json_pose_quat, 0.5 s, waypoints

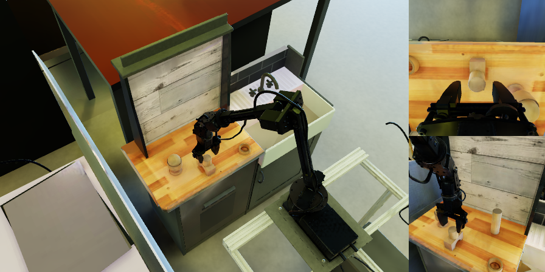R 291 131 80, -2 -1 -100, -4 100 -1, 49. Camera -216 458 990, 50 -32 -80, -53 -85 0
{"arm": {"position": [0.291, 0.131, 0.080], "rotation": [0.011, 0.021, -1.000, 0.004], "gripper": 0.049}}

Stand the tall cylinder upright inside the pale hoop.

{"arm": {"position": [0.384, 0.056, 0.128], "rotation": [0.009, 0.021, -1.000, 0.000], "gripper": 0.050}}
